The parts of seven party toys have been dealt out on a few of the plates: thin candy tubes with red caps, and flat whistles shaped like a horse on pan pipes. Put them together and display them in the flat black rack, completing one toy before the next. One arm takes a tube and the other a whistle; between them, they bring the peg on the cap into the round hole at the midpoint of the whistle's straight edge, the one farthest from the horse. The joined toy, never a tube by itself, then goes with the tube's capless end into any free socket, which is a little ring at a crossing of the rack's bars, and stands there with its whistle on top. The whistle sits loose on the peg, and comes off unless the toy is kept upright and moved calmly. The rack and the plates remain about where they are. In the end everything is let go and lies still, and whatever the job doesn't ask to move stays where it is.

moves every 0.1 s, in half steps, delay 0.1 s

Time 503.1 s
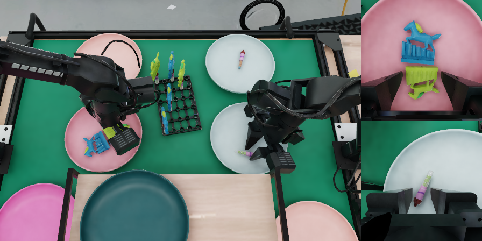C567 R546684303459587472479520596029 L457684318486599490441500581067

R502504501
R502504501
R504504499
R502504499
R502504499
R504504499
R502504501
R504504499
R502504499
R502504501
R504504499
R502504499
R504504499499500498472 L500500500502500501460
R504504499501500498472 L500500500502500501460
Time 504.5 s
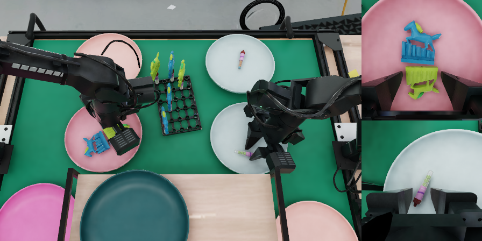C567 R546684304459587472479520596017 L457684318486599490441500581055

R502504501501500498484 L499500502500500500460
R500502500501500498492 L498500499500500500460
R502502501500500500492 L500500500500500500460
R502502501500500500492 L499500502500500500460
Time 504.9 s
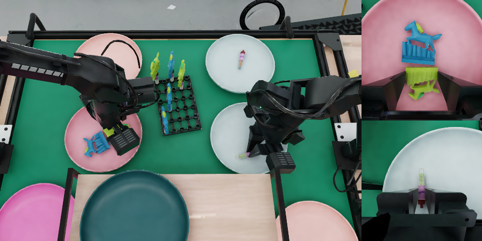C567 R546684304460587472479520596010 L457684318486599490440500580053

hold
hold
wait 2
R501492502502498499492 L500488500501502498490
R503482503504494499492 L504476501501502496490
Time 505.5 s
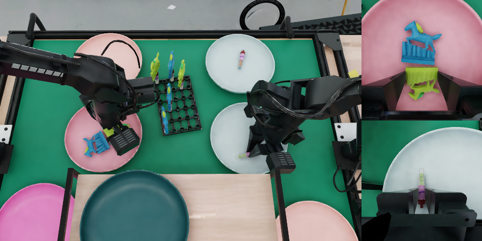C567 R547684304460587472479521596010 L458683318487599491441500580053

R503476505506492502492 L506468502502502494490
R503476505508494502492 L506470502502502494490
R498478508513488506492 L508474502502504492490
R495480509519480506492 L513474504502504488490
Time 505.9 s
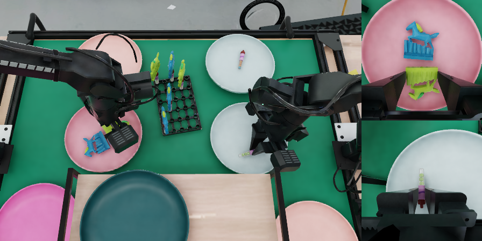C567 R548680305462589475474516595010 L458678319490599492442501581053

R492484512523476507492 L517472505502506486490
R490484514524476505492 L519474506502506486490
R488486513524476505492 L520474508504506487490
R488486513524478505492 L521474506502506486490
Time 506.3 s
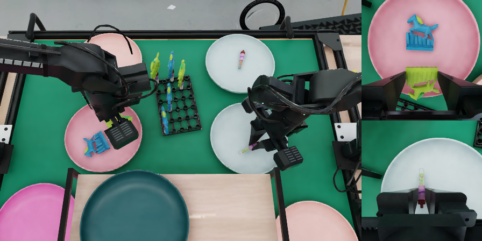C567 R547678307463591482457500590010 L462673320498600494446504584053

R489488515521478506492 L521474506502506486490
R489488515521476506492 L521476506503506484490
R487488515523476507492 L523476507503506484490
R488488513524476505492 L521476506502506486490
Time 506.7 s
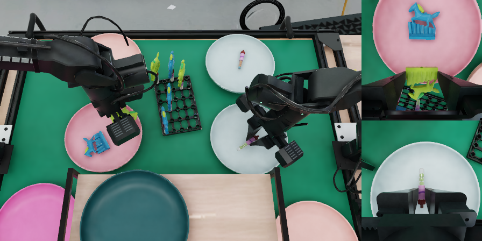C567 R545676310462592490443486581010 L466669321508600495450508586053

R487488515524478505492 L521476506504506487490
R487490515524478505492 L523476507505506485490
R487490515523476507492 L523478507503506484490
R485490516523476507492 L523476507503506484490
